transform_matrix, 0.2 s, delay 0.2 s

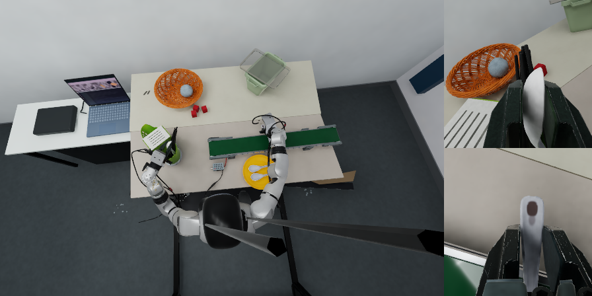R 423 -269 69, 53 11 -84, 27 -96 4, 16. L 345 214 222, 86 -50 -9, -50 -81 -31, 13. Camera 53 -4 987, 30 -2 -95, -12 -99 -1
right matrix: 0.806 0.266 0.529 0.423 0.245 -0.963 0.112 -0.269 0.539 0.040 -0.841 0.069; gripper: 0.016
left matrix: -0.084 -0.503 0.860 0.345 -0.316 -0.805 -0.502 0.214 0.945 -0.314 -0.092 0.222; gripper: 0.013

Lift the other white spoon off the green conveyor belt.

right matrix: 0.806 0.279 0.523 0.422 0.263 -0.959 0.106 -0.267 0.531 0.052 -0.846 0.076; gripper: 0.000
left matrix: -0.101 -0.495 0.863 0.346 -0.324 -0.804 -0.499 0.209 0.941 -0.330 -0.079 0.185; gripper: 0.034
